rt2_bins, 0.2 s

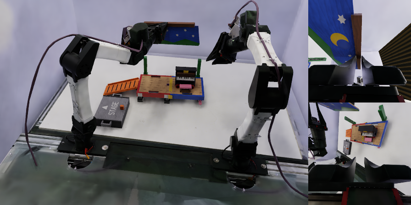R 298 -173 281, 52 61 -60, 21 -77 -61, 28. L 448 44 344, 97 -19 12, -9 16 98, 16. Camera -714 -79 863, 77 11 -63, 14 -99 0

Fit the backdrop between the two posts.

0 128 128 127 128 129 128 176 136 118 112 136 135 146 255
